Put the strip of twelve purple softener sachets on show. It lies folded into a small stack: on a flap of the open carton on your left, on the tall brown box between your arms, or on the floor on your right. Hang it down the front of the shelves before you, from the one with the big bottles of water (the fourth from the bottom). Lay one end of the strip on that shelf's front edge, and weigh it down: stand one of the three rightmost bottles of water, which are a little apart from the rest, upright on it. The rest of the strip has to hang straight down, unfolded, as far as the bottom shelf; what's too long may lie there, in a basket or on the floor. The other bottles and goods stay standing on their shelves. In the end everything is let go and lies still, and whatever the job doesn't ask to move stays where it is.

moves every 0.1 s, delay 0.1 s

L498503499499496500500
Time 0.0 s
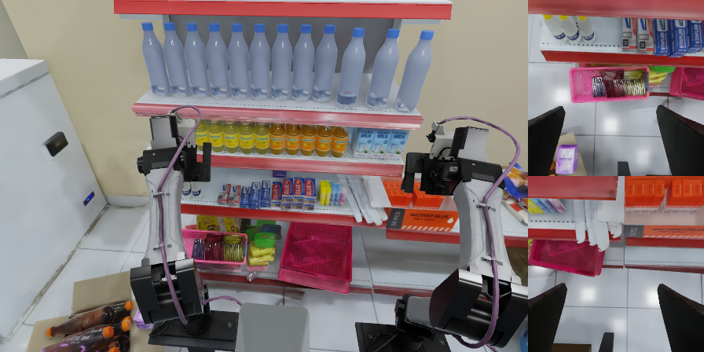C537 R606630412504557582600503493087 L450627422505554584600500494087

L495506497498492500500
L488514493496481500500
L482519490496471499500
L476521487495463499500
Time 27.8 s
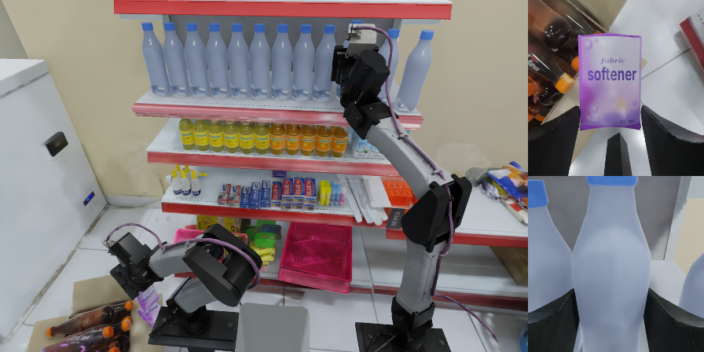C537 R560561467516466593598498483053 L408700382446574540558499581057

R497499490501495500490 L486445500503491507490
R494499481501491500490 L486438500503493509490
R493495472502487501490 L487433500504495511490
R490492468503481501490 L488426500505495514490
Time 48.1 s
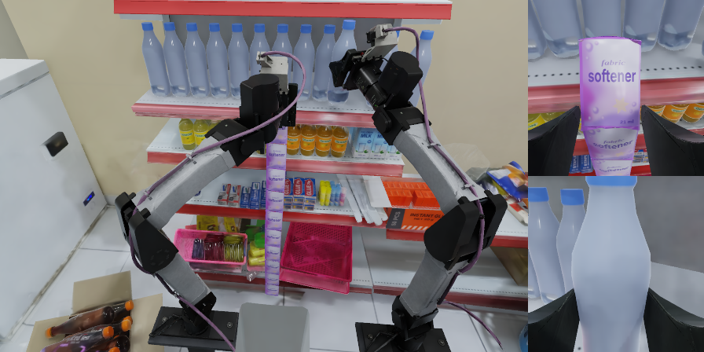C537 R549559455465464587593500538053 L510582434519496598598498481057

R472503502499480500490 L494539490508497503490
R470504502499479500490 L496542499510496505490
R470503501499478500490 L498545505511497507490
R470502499499478500490 L500547508511498508490
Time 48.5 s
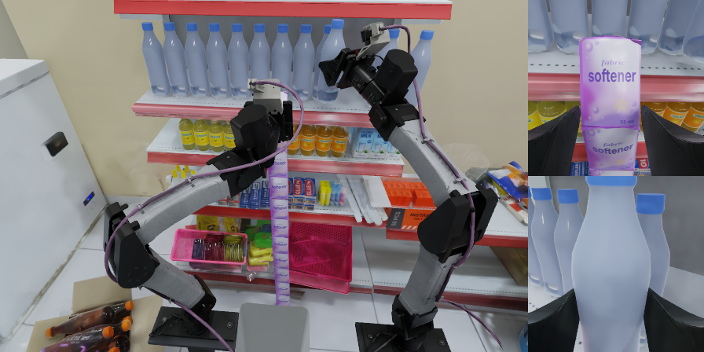C537 R541559456450464579585500553053 L508587431515479597598492483057

R470501498499478500490 L502544510510499509490
R471501498499478500490 L505548514507499510490
R474501499499480500490 L508542514506500510490
R477503499498482499490 L510540514505501510490
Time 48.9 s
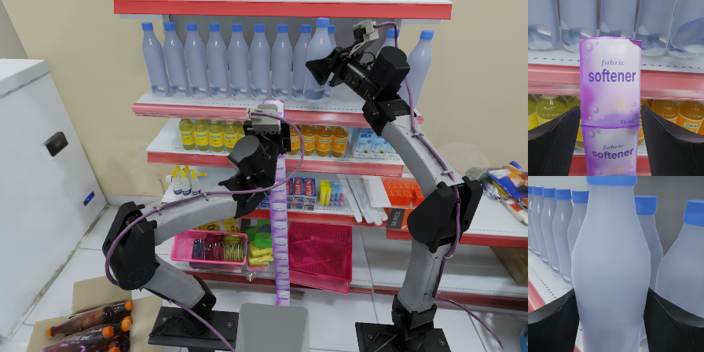C537 R532558456435463566571500570053 L507595434511463592599492485057

R483504499498487499490 L510535511503502509490
R489504499498490500490 L509530508501502509490
R495503500498494500490 L508523504500503508490
R498502501498497500490 L506519501499502507490
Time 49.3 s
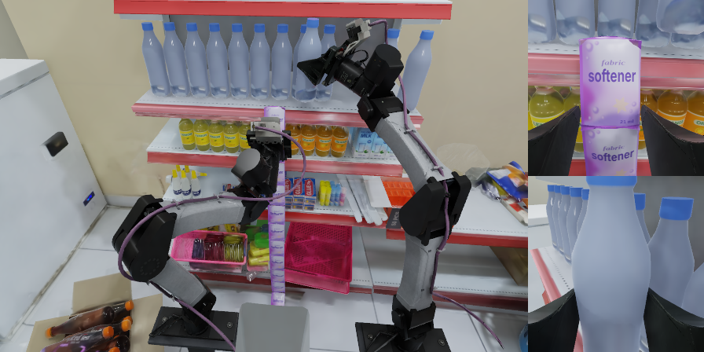C537 R526558456426464556560500580053 L508601438511458590599495485057

R501503502 L506517500498502507490
R502504503 L506518501498502506490
R502505504 L505518501498502506490
R503505505 L504515501498501505490
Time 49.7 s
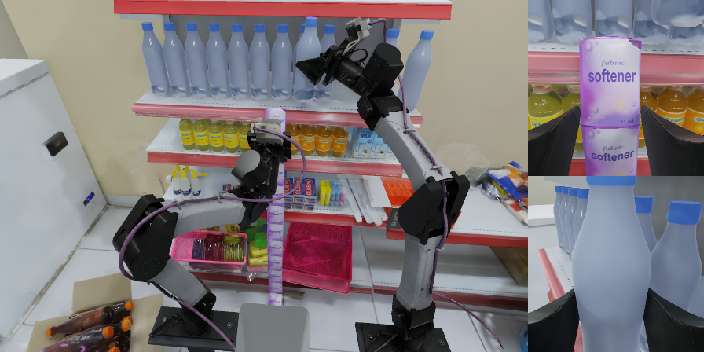C537 R526558455424464554558499581053 L508602438513458590599497484057

R503504505 L503508500499500504490
R502504504 L501504500
R501504503 L501503500
R500503502 L501502500
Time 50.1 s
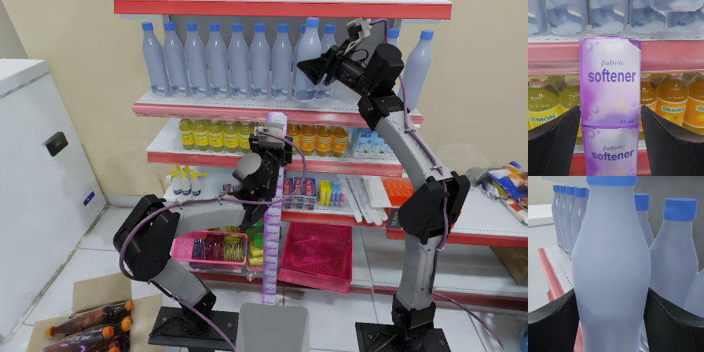C537 R526558455425464555559500581053 L509605438515460590599501484057

R500503502
R500503502
R500502502
R500502502
R500502502
R500502502
R500502502
R500502501
R499502501
R499502501
R499502501
R499502501
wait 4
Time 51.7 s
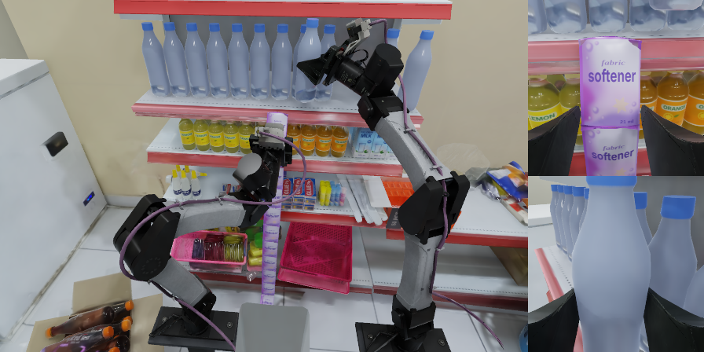C537 R527559456425465556559501581053 L509605438515460590599501484057

hold
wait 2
L499495499498500500490
L499490498495500500490
L497470494491500500490
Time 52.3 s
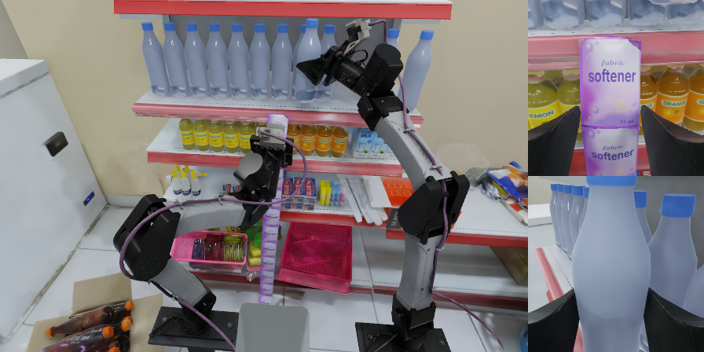C537 R527559456425465556559501581053 L510608439517464592599504484057

L493442489489499496490
L491428485489499494490
L489419484490498490490
L488418485489497488490
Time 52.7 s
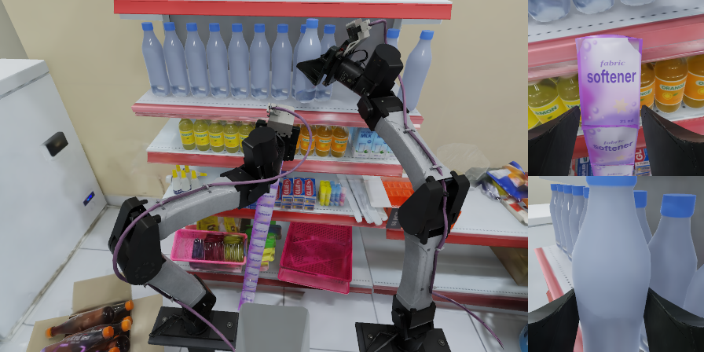C537 R527559456425465556559501581053 L511602437520488597597513482058

L490422488488497489490
L496442503490497490490
L501457515493497490490
L503476525497497490490
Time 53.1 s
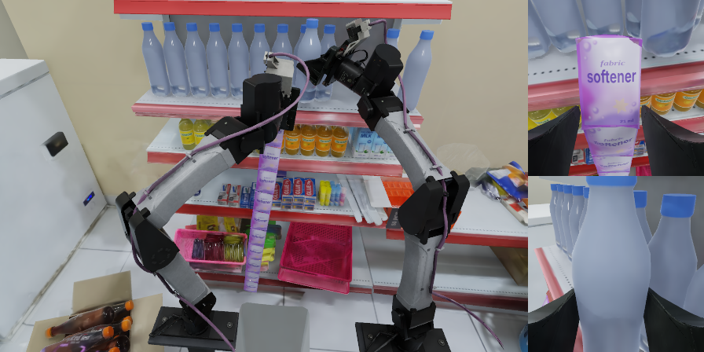C537 R527559456425465556559501581053 L509582435519504598598509481058

L503486530500498492490
L502492529501499494490
L502490529503500495490
L501489524503500495490
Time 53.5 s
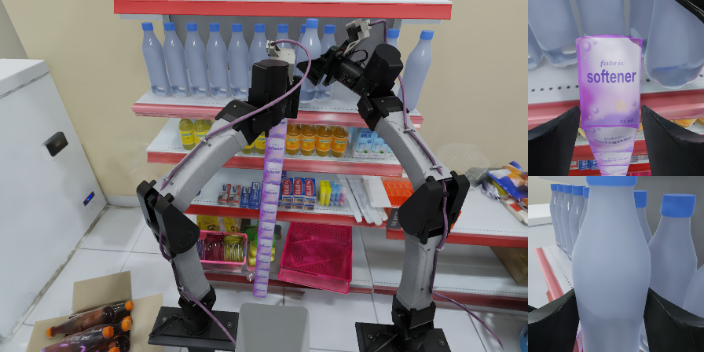C537 R527559456425465556559501581053 L511582446517508598598505483058

L501488520503500495490
L499486514504500495490
L499488512503499495490
L498490510502499496490
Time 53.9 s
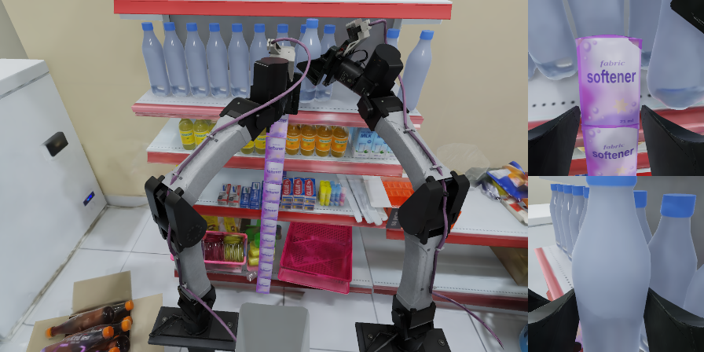C537 R527559456425465556559501581053 L512582451518507598598504482057

L498492508502498497490
L497494505502498497490
L496494503502498497490
L496496499502498497490
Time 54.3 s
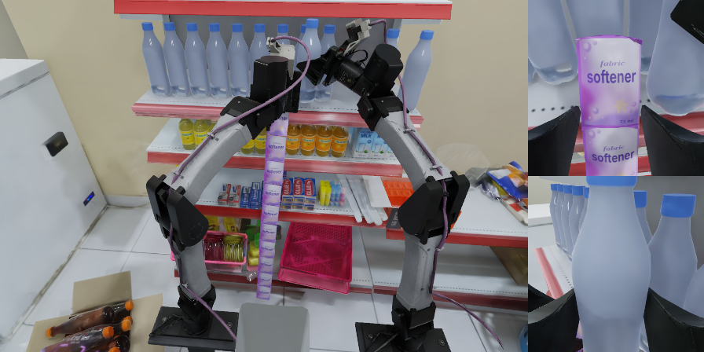C537 R527559456425465556559501581053 L513581452518506598598503482057

L495498495501498498490
L494501490
L492502486
L491503485500497498490
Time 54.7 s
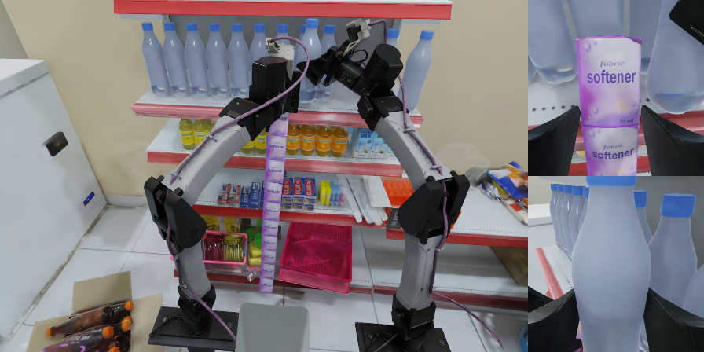C537 R527559456425465556559501581053 L512581450519505598598503481057

L492503485501497498490
L491504484500497498490
L491505482500497499490
L492506482500497499490
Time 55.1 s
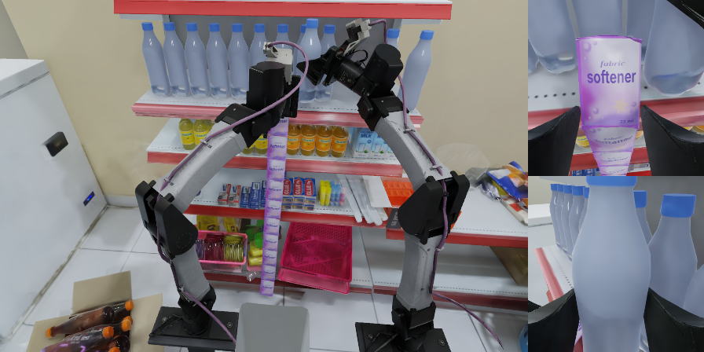C537 R527559456425465556559501581053 L511582446519504598598502481057

L492507483500497499490
L492508484499497499490
L492508485499497499490
L491504487500496498490
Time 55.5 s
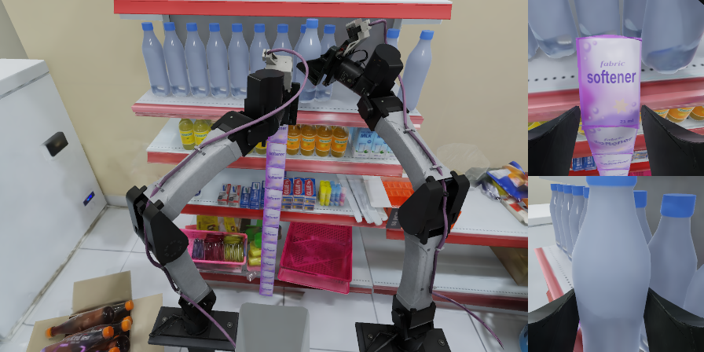C537 R527559456425465556559501581053 L511585441520505598598503480057

L489498488501496497490
L488491490502496496490
L488489492503496496490
L489489493503496496490
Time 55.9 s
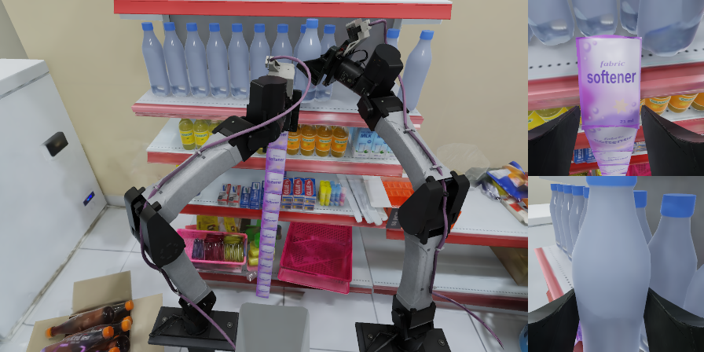C537 R527559456425465556559501581053 L512588439520507598598505480057

L489490494503496496490
L490489495502497496490
L490489494502497496490
L491490495502497496490
